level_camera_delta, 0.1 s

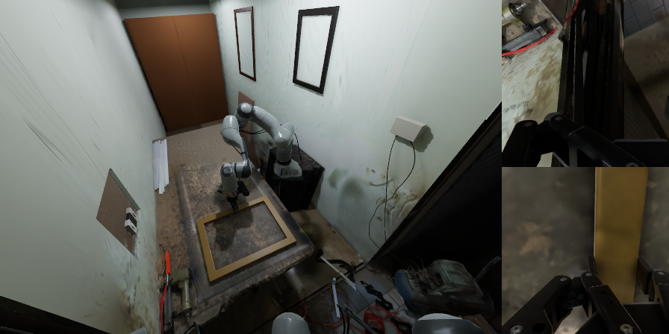R -168 981 753, 0 100 0, 39 0 -92, 41. L -288 612 -8, -46 89 3, -12 -3 -99, 87. Camera 1001, -4 64 77, 100 6 0

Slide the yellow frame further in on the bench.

R500497500500500500528
